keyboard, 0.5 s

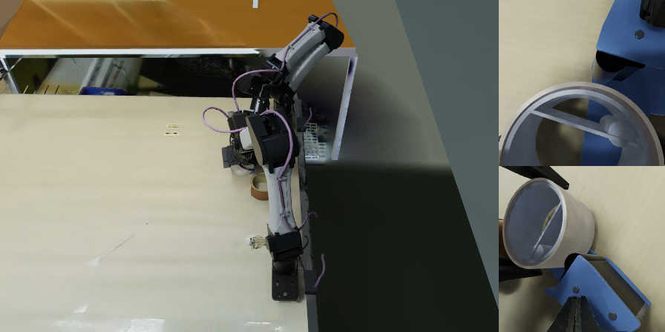R 1 1032 1140, -25 74 -62, -39 51 76, 0. L -30 1058 1057, -7 84 54, 99 -1 14, 81. Camera 1099, 0 72 70, 100 0 0

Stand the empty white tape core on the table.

L> r26 x8
